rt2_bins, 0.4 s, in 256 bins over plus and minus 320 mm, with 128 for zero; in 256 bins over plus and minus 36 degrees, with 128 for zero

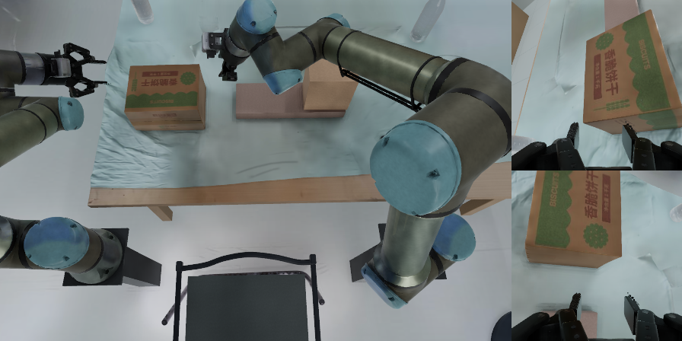R 498 77 211, 34 33 -88, 93 3 37, 49. L 481 424 210, 48 -54 -69, -83 -1 -56, 50. Camera -157 -16 993, 39 1 -92, -1 -100 -1

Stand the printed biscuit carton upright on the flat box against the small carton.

0 124 136 126 128 128 127 110 128 128 128 128 128 128 108
